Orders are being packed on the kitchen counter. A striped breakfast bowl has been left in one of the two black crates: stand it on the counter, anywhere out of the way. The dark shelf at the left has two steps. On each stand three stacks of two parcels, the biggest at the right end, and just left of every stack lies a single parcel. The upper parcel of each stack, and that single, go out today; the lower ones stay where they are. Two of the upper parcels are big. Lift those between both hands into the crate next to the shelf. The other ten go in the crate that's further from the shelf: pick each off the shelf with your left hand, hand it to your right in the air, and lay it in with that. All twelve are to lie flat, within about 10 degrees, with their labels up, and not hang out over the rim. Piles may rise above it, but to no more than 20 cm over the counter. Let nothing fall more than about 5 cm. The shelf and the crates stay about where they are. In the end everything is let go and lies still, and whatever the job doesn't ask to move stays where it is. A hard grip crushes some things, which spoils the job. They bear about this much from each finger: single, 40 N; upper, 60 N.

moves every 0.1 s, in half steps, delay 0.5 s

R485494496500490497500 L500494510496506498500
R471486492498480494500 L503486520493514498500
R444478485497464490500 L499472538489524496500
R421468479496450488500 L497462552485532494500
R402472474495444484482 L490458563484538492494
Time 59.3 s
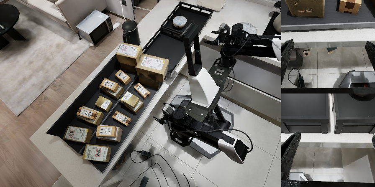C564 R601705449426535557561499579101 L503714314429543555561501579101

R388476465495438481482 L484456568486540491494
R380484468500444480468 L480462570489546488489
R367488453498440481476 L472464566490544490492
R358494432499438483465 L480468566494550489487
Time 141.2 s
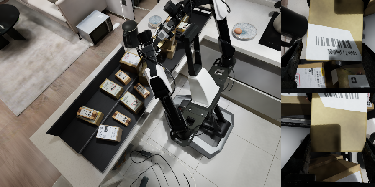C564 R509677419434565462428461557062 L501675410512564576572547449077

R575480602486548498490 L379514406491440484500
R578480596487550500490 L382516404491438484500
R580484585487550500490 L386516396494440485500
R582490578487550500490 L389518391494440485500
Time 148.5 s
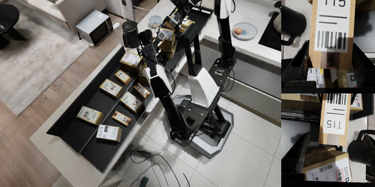C564 R516665420432565466428453551075 L501676410511566574572547448051

R478524491497506500500
R468540491497508500500
R468554494499506498500
R477548500499504498485
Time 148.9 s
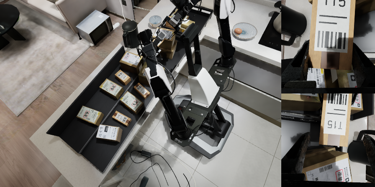C564 R515665420432565466428453551075 L501675410511566575572547448051

R484538505500502497485
R492518506500502500460
R495506504500502500460
R501502502500500500460
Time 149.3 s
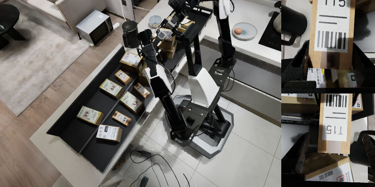C564 R510670418431564467431453555075 L501675410511566575572547449051

R501500502500500500460
R500498503498500501460
L500500500500498500515
L500500500500498500515
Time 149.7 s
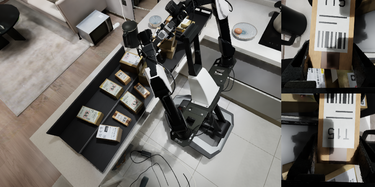C564 R508675419431565469431453556050 L500675410510566574572547448051

L501500502501500502512
hold
hold
hold
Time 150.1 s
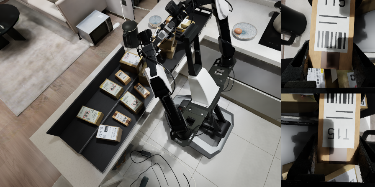C564 R508675419431565468431454555050 L501676410510566574572547448053

hold
R511500522500502500490 L489498483499498498500
R524500545499506498490 L480494470
R547496588496518498490 L460498445498488494500
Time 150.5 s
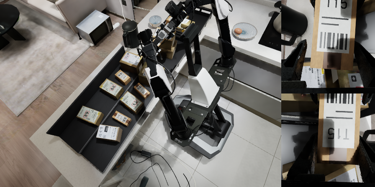C564 R508675419431565468431454556050 L500675410510565575572547449065

R561488614492528499490 L444508427494480489500
R576488633489540498490 L433520412494468485500
R584488637488546501490 L429528406494460482500
R590498635490550500490 L435538398493456480500
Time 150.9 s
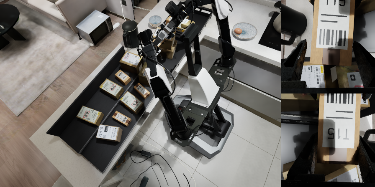C564 R510677422432566468431456557050 L500675408510565575572547449065

R593502633489554498490 L439540396494454479500
R592512631489554498490 L445542394497454482500
R588518632490554500490 L447544390496452485500
R588528632490554497490 L453542388496450488506
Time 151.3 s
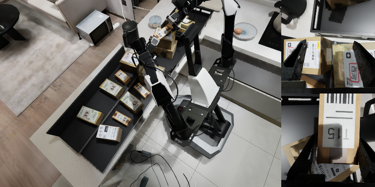C564 R522678445428566478444464575050 L488678393503567574585537463065

R589532631490552497490 L456540385497450490506
R591534627492548499490 L459540386498450491506
R593534625492546499490 L456542385497448492500
R600538622489544498490 L454542389497446492500
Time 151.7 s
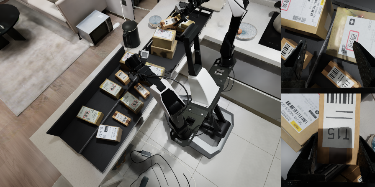C564 R537680467424565495470472591050 L479685375492569572596525487065

R605538619489542498490 L451542389498446491500
R613540613487540500490 L451540389498446491500
R617542607488538501490 L448538389498444491500
R617552605486538501490 L451536389503448490500
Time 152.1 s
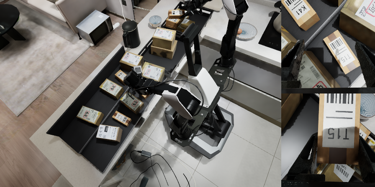C564 R555685494426564518505479598050 L470693351472571565596516524072

R616560600483538501490 L453538385504448489500
R603582593480532497490 L459536390504450492500
R590598582479528496490 L468534401505458494500
R562606561481520495490 L481534422505468494500
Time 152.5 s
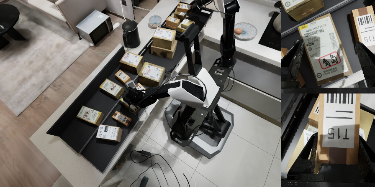C564 R576691515431566532530486594050 L460700331455573552582511556073

R540606543484514495490 L486536435504474495500
R517584522488506497490 L493530460503484498500
R503564508493502498490 L499526478502492499500
R501536502 L501514492
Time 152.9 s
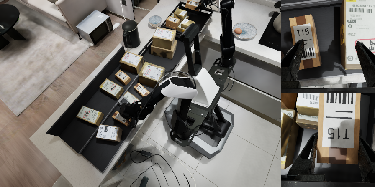C564 R594704532439570538549496587050 L452706311444574539561504579073

R499514498 L502506496
hold
hold
hold
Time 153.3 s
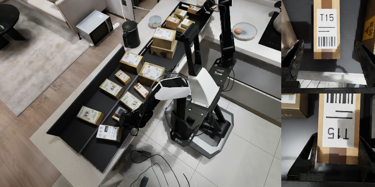C564 R600719538444574537555499584050 L451712302441574533551502586073

R497526500 L498518497
R497552500499500498490 L498536497502496499500
R499560496 L502558499
R502560496 L504566502
R500536497 L507556502500500497489
R500516497 L507542502500500497489
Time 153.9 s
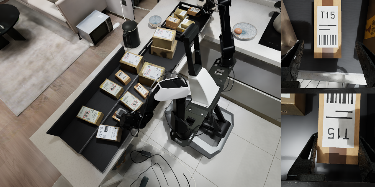C564 R600721538444574537555499584050 L451713302441574533551502586073

R502504499499500498515 L502522503500502497460
R500502500499500498515 L501508502500500497460
R500502500499502498512 L501502502500500500460
L501504502500500500460
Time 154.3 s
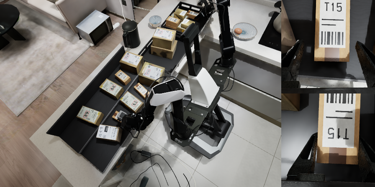C564 R600731538445575537555500584050 L450724301440574532548501588068

L501504502499500498460
hold
hold
R500476500 L500488500
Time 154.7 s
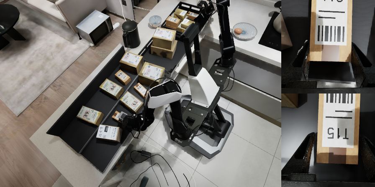C564 R600732538445575536555500583062 L450726301441574532549501587050

R500450500 L500474500
R498428504 L502454499
R498418504506498501500 L497434500
R479424486507490500500 L491430502499502508490
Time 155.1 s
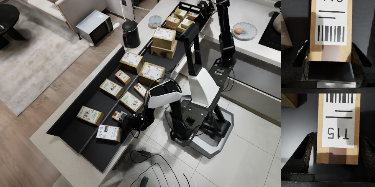C564 R600732538445575536555500583063 L450726301440574532549502587050

R460430470509482498500 L494438505499504508490
R430428440510472497500 L505450529498514507490
R408424419514462495500 L511450554497524510490
R398424402515458496507 L525448589497540512490
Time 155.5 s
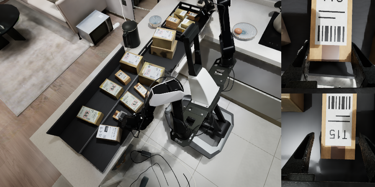C564 R600723538446576535555502583063 L452721302444576532548499588050

R397426395513458498507 L536448611496550515490
R399430391513456498506 L545448622496556515490
R403434388513456498500 L547450625498558514490
R404436387513456498500 L546448626501560514490
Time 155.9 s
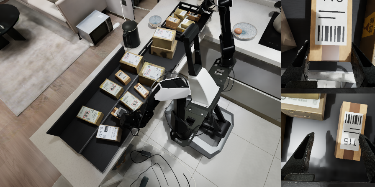C564 R589711528442576529540496592063 L453712306444575535555501584050

R406436383513456500500 L546448626502562513490
R408436382511456504505 L547448625502560513490
R411436379511454504505 L547446628502560513490
R415434379512452506505 L548446627502560513490
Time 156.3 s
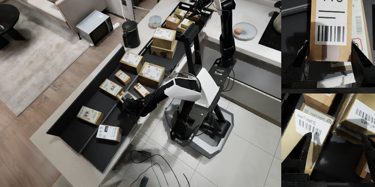C564 R570700507438577516512489599071 L461704328454572552580509559050

R417434377512450509500 L548444627504558515490
R418436376513448510500 L550444623503556518490
R420438375511446512500 L552444621505556519490
R422442374511446514500 L556446620506554521490
